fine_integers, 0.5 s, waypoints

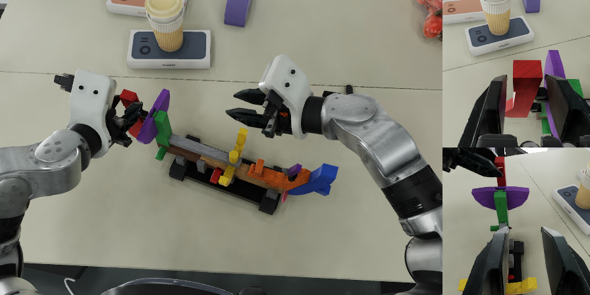R 345 1 211, 22 91 -35, 97 -24 -1, 24. L 347 170 181, 85 -21 -48, -23 -97 2, 32. Camera 62 -18 683, 41 6 -91, 14 -99 0
34510,53,21140,-16788,-13051,-11559,2418,34671,16999,18119,25792,-2832,15286,3177

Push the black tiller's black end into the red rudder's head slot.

38227,-6271,19460,-19212,-11019,-12491,2427,32685,17540,19321,25817,-2940,15199,3203
